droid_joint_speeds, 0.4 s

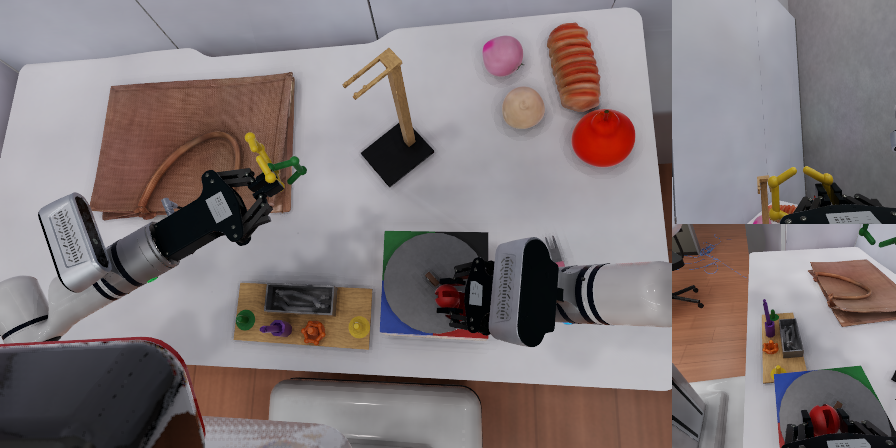R joints 1 76 -108 -90 -77 -67 90, 221 -194 132, 6 69 -72, 100 -9 0, 31. L joints -12 -83 145 100 -23 28 -11, 319 -1 310, 50 -87 0, -87 -50 -2, 7. Camera 134 -204 831, 25 23 -94, 5 -97 -22

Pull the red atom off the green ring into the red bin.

[-0.02, 0.13, -0.04, 0.20, -0.10, 0.02, -0.19, 1.00, 0.27, -0.27, -0.15, 0.18, -0.01, -0.34, 0.27, 1.00]
